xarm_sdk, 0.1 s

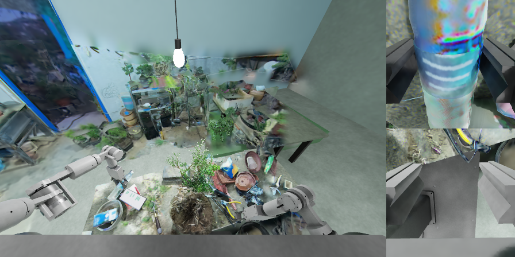R 291 -261 172, 8 21 -97, 0 -98 -21, 49. L 524 517 40, -16 6 -99, -34 -94 0, 50. Base. Camera 105 0 994, 73 0 -68, 0 -100 0
right.set_servo_cartesian([290.7, -260.8, 172.5, -167.6, -4.3, -1.0])
right.set_gripper_position(566)
left.set_servo_cartesian([524.2, 517.3, 39.9, 179.9, 9.7, -19.7])
left.set_gripper_position(569)
base.move(0.0, 0.0, 0.0)

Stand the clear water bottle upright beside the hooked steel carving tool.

right.set_servo_cartesian([290.9, -260.7, 172.6, -167.6, -4.4, -1.1])
right.set_gripper_position(581)
left.set_servo_cartesian([527.7, 514.6, 70.6, 179.8, 8.2, -20.1])
left.set_gripper_position(505)
